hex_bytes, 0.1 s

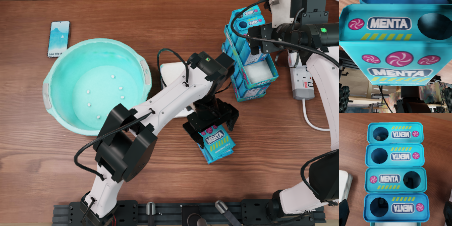R 241 663 427, -17 80 57, 96 1 28, 88. L 115 776 180, 30 82 -49, 85 0 52, 88. Camera 903, -2 95 30, 100 2 0

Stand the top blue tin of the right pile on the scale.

80080080080080080000082880E83D800800800006
